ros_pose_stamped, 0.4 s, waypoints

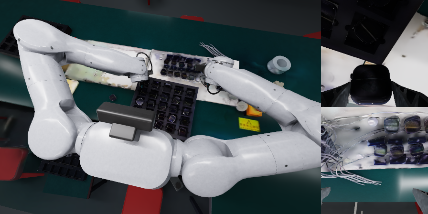R 465 -250 249, 59 -3 -81, 5 100 0, 82. L 414 125 159, 42 15 -90, -37 93 -1, 41. Camera 27 -74 864, 27 5 -96, 20 -98 0
right_pose: {position: {x: 0.4654, y: -0.2499, z: 0.2488}, orientation: {x: 0.023, y: 0.950, z: -0.007, w: 0.310}}
right_gripper: {position: 0.0822}
left_pose: {position: {x: 0.4136, y: 0.1255, z: 0.1593}, orientation: {x: -0.184, y: 0.956, z: 0.037, w: 0.226}}
left_gripper: {position: 0.0414}

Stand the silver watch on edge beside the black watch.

right_pose: {position: {x: 0.4655, y: -0.2500, z: 0.2486}, orientation: {x: 0.023, y: 0.950, z: -0.007, w: 0.310}}
right_gripper: {position: 0.0826}
left_pose: {position: {x: 0.3804, y: -0.0419, z: 0.1829}, orientation: {x: 0.015, y: 0.951, z: -0.005, w: 0.308}}
left_gripper: {position: 0.0000}
